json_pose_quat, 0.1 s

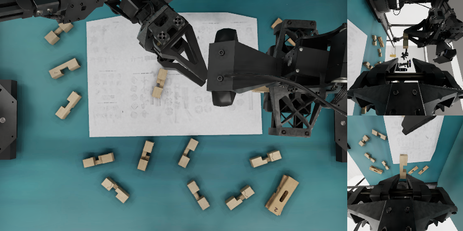R 55 -154 239, 0 -1 -100, 100 -5 0, 19. L 76 -36 232, -70 -71 0, 1 0 100, 47. Camera -4 6 698, 2 0 -100, 1 -100 0
{"right": {"position": [0.055, -0.154, 0.239], "rotation": [0.003, 0.726, 0.687, -0.005], "gripper": 0.019}, "left": {"position": [0.076, -0.036, 0.232], "rotation": [0.654, 0.654, -0.266, -0.273], "gripper": 0.047}}

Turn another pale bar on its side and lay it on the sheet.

{"right": {"position": [0.069, -0.126, 0.239], "rotation": [0.000, 0.704, 0.711, -0.009], "gripper": 0.000}, "left": {"rotation": [0.655, 0.653, -0.266, -0.272], "gripper": 0.048}}
